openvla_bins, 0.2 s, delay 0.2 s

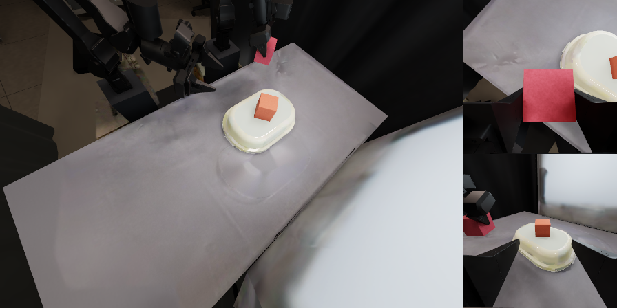R -46 -227 382, 93 31 21, -23 91 -34, 86. L 127 -392 479, 34 42 84, -26 90 -35, 54. Camera 441, 11 -33 -94

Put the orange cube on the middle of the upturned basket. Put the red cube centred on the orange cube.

127 127 127 127 130 127 254 128 128 128 128 128 128 144
